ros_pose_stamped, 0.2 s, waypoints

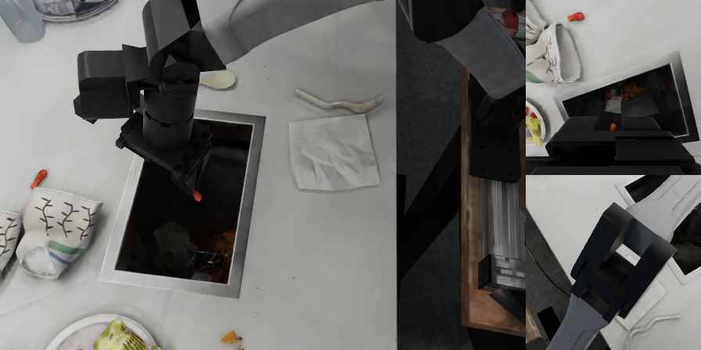R 424 211 42, 20 10 -98, -29 -95 -16, 6. Camera 273 495 650, 8 -46 -88, -98 -18 0
pose: {position: {x: 0.4236, y: 0.2114, z: 0.0424}, orientation: {x: -0.982, y: 0.152, z: -0.091, w: 0.065}}
gripper: {position: 0.0062}

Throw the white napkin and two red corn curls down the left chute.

pose: {position: {x: 0.4235, y: 0.2114, z: 0.0423}, orientation: {x: -0.982, y: 0.152, z: -0.090, w: 0.065}}
gripper: {position: 0.0061}
